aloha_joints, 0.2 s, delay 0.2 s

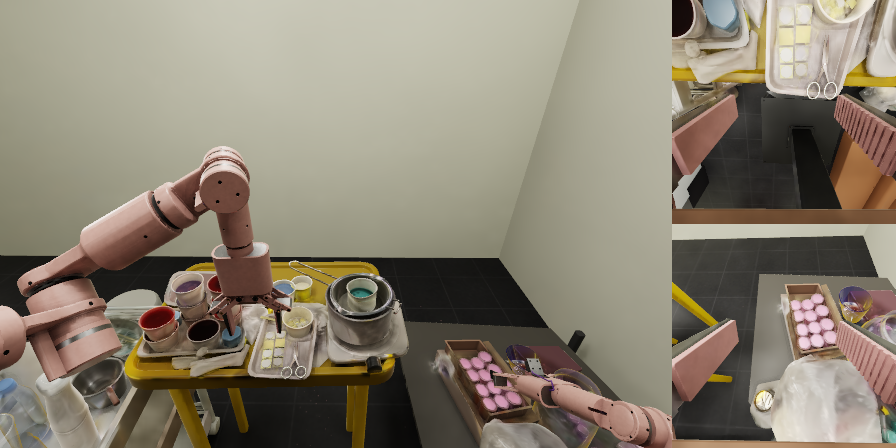R joints -103 85 115 -98 32 45 -15, 564 -439 -129, 72 3 -69, 1 -100 -4, 81. L joints -154 -97 134 -76 -49 115 -75, 479 152 126, 0 -1 -100, 5 -100 1, 81. Torso joints 81. Base. Camera 53 -1 610, 87 0 -50, 0 -100 0
[-2.694, -1.687, 2.332, -1.326, -0.852, 2.007, -1.318, 1.00, -1.793, 1.477, 2.002, -1.713, 0.555, 0.789, -0.255, 1.00, 0.081, 0.000, 0.000, 0.000]

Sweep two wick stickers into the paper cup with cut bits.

[-2.695, -1.687, 2.332, -1.325, -0.852, 2.006, -1.317, 1.00, -1.793, 1.477, 2.002, -1.713, 0.555, 0.789, -0.255, 1.00, 0.081, 0.020, -0.006, 0.000]
